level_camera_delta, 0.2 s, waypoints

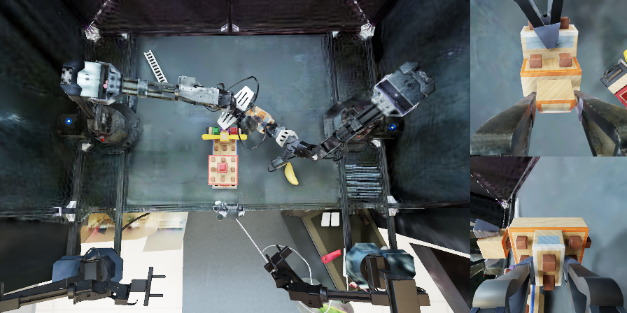R 120 938 291, -70 44 56, 55 84 3, 31. L 55 889 320, 52 85 6, -62 43 -66, 30. Camera 1035, 1 98 19, 100 -1 0

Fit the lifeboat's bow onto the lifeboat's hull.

R500500500500500500489 L506497499499499497489
